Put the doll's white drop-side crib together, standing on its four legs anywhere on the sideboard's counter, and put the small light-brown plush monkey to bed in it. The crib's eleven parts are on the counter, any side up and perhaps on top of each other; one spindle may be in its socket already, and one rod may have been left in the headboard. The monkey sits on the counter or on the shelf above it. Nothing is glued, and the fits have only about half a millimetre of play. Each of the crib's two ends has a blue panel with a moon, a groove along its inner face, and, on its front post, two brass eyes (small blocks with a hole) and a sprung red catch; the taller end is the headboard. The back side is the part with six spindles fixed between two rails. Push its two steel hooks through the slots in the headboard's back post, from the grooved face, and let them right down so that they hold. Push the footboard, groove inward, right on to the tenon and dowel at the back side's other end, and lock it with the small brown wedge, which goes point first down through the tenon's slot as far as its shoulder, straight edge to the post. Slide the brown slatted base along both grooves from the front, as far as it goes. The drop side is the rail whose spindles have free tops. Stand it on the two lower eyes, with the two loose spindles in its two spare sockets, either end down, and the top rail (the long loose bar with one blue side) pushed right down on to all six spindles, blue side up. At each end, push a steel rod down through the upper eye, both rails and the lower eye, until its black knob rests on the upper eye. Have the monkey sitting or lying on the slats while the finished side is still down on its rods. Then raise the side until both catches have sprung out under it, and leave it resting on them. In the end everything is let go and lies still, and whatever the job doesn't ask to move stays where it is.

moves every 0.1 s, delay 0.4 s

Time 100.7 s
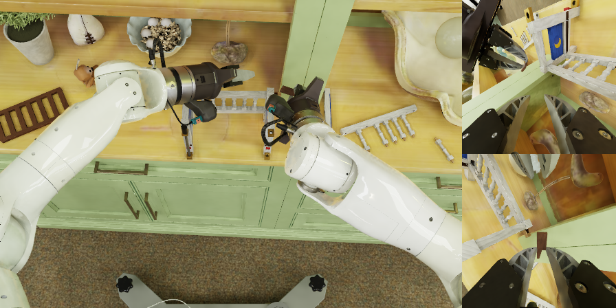C567 R533723386496558582553432551014e594680274 L510715390579546540442577527023e409672294

R496493505506514523490e492514497
R496493505506513522490
R498497503506513523490
R498498503506513523490
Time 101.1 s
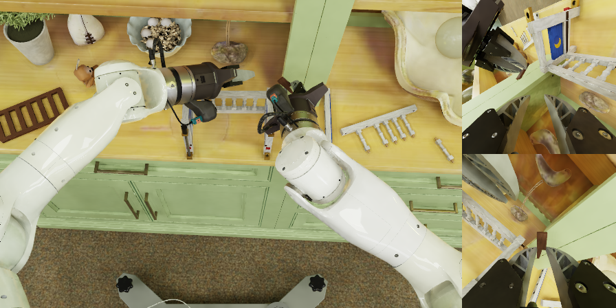C567 R530720388497549587581450531014e589692271 L510715390579546540442577527023e409672294

R500500502505511520490
R500500503504508518490
R502501503503506513490
R502501502503505509490
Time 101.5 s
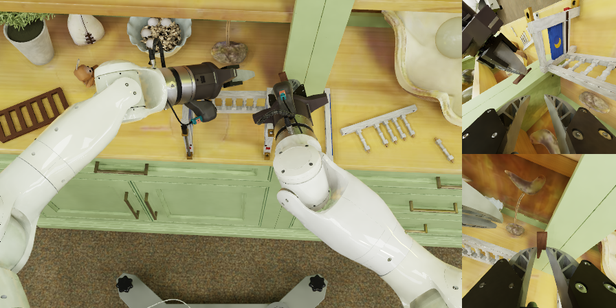C567 R528718389499540591597478511014e585699268 L510715390579546540442577527023e409672294

R501503502502504506490
R501506502501503503490
R502502502
R502499502
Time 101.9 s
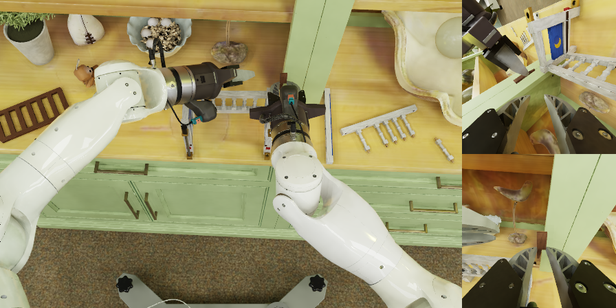C567 R527719389500536593600497501014e582705266 L510715390579546540442577527023e409672294

R502497502
R502497502
R502497503
R502497503
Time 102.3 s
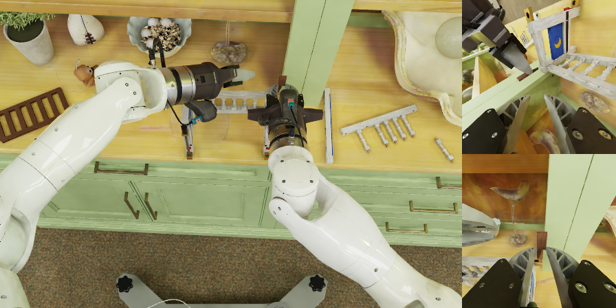C567 R527721389501535594600500499014e581706265 L510715390579546540442577527023e409672294

R502497502
R501497502
R501498501
hold
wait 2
